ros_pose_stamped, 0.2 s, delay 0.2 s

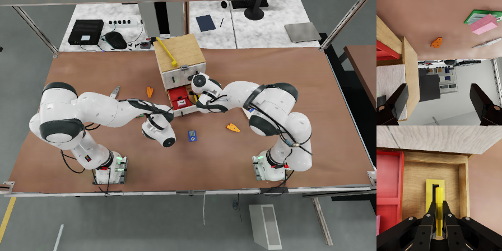R 469 -64 118, 42 -2 -91, 27 -95 14, 11. L 306 218 177, 82 34 -46, -34 94 9, 88. Camera -274 -8 1192, 41 1 -91, -1 -100 -2
right_pose: {position: {x: 0.4692, y: -0.0644, z: 0.1178}, orientation: {x: 0.966, y: 0.149, z: 0.209, w: 0.042}}
right_gripper: {position: 0.0115}
left_pose: {position: {x: 0.3061, y: 0.2182, z: 0.1769}, orientation: {x: -0.122, y: 0.845, z: 0.128, w: 0.504}}
left_gripper: {position: 0.0880}

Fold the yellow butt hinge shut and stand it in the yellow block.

right_pose: {position: {x: 0.4820, y: -0.0578, z: 0.1065}, orientation: {x: 0.960, y: 0.149, z: 0.227, w: 0.073}}
right_gripper: {position: 0.0000}
left_pose: {position: {x: 0.3230, y: 0.2726, z: 0.1347}, orientation: {x: -0.276, y: 0.811, z: 0.203, w: 0.475}}
